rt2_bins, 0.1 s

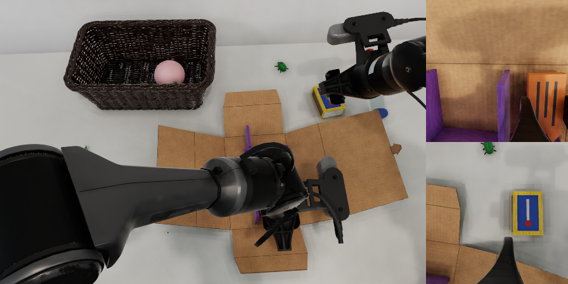R 407 -207 111, 48 8 -87, 17 -98 0, 62. L 216 -79 27, 17 -14 -97, -98 -3 -17, 29. Camera 6 11 625, 50 4 -86, -1 -100 -5

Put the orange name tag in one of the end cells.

0 128 128 128 128 128 128 96 128 128 128 128 128 128 148
